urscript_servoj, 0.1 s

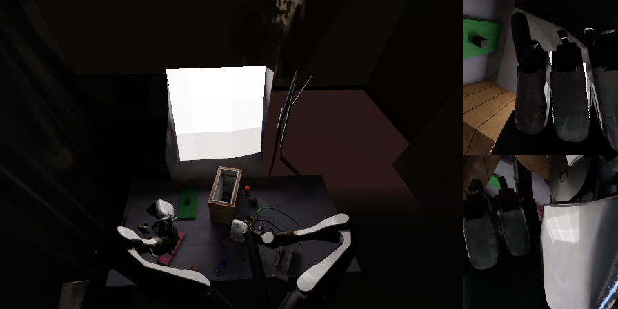R joints -37 -71 38 -113 -23 -1, 328 1 65, 24 -9 -97, -35 -94 0, 40, tips 17 102 74, 18 37 80, 19 75 9, 38 72 0, 53 70 -9. L joints 65 -21 28 -60 -62 132, 337 427 202, 22 35 -91, 97 -1 23, 64, tips 26 -118 71, 27 -29 75, 21 -77 4, 37 -74 -6, 52 -73 -17. Camera -126 69 1165, 67 -1 -74, 0 -100 1
servoj([-0.6480, -1.2358, 0.6561, -1.9656, -0.3988, -0.0192]) # right
rq_move(149) # right
set_thumb([0.017, 0.102, 0.074]) # right
set_index([0.018, 0.037, 0.080]) # right
set_middle([0.019, 0.075, 0.009]) # right
set_ring([0.038, 0.072, 0.000]) # right
set_little([0.053, 0.070, -0.009]) # right
servoj([1.1264, -0.3717, 0.4830, -1.0421, -1.0790, 2.3062]) # left
rq_move(82) # left
set_thumb([0.026, -0.118, 0.071]) # left
set_index([0.027, -0.029, 0.075]) # left
set_middle([0.021, -0.077, 0.004]) # left
set_ring([0.037, -0.074, -0.006]) # left
set_little([0.052, -0.073, -0.017]) # left

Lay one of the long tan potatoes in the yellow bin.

servoj([-0.6920, -1.2661, 0.6942, -2.0839, -0.4049, 0.0742]) # right
rq_move(255) # right
rq_move(90) # left
